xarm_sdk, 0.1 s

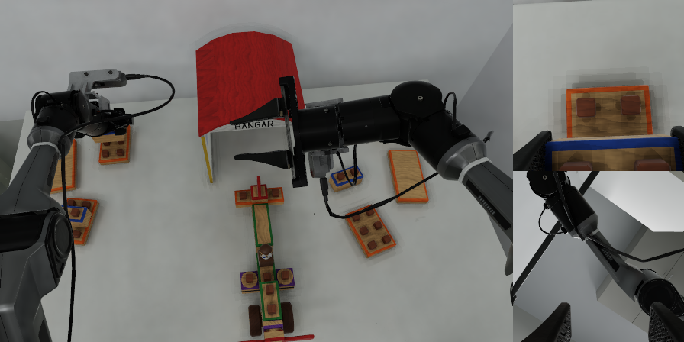R 344 19 324, 9 97 -21, -83 -4 -56, 44. L 585 298 73, 49 1 -87, -1 -100 -1, 63. Camera 31 36 772, 50 -6 -86, -11 -99 0
right.set_servo_cartesian([344.0, 18.5, 324.5, -110.0, 53.2, -21.6])
right.set_gripper_position(396)
left.set_servo_cartesian([584.6, 298.2, 73.4, -179.2, -29.5, -1.0])
left.set_gripper_position(572)

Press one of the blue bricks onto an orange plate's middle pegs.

right.set_servo_cartesian([344.0, 18.6, 324.4, -110.1, 53.2, -21.6])
right.set_gripper_position(409)
left.set_servo_cartesian([586.6, 298.2, 62.3, -179.2, -29.8, -1.0])
left.set_gripper_position(207)
